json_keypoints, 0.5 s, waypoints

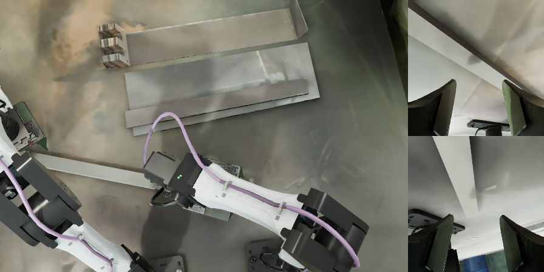R 148 -62 69, 11 -28 -95, 89 -39 22, 61. L 309 379 55, 3 0 -100, 41 -91 1, 63. Camera 18 25 1027, 27 -4 -96, -15 -99 0
{"right": {"points": [134.0, -28.3, 183.3, 111.4, -46.2, 59.9, 184.0, -77.8, 78.0]}, "left": {"points": [304.7, 378.6, 174.7, 325.7, 341.3, 55.2, 291.4, 416.5, 54.3]}}

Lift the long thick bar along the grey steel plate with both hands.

{"right": {"points": [145.8, -55.2, 172.3, 110.1, -48.7, 50.8, 187.3, -76.7, 54.4]}, "left": {"points": [302.2, 380.4, 178.0, 341.5, 365.0, 58.4, 265.4, 396.2, 57.6]}}
